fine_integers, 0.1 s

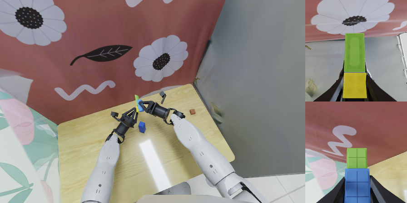R 551 121 237, 48 87 -9, 26 -24 -94, 31. L 520 156 220, 74 -58 35, -26 24 94, 30. Base. Head 0 61. Camera 160 60 962, 49 0 -87, 0 -100 0
55131,12096,23681,-16982,1314,-6417,3134,51995,15605,21989,11121,5601,7699,3030,0,0,0,0,10587

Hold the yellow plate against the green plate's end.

55063,12226,23758,-16988,1309,-6415,2094,51992,15585,21990,11125,5599,7697,2018,0,-1,5,0,10604
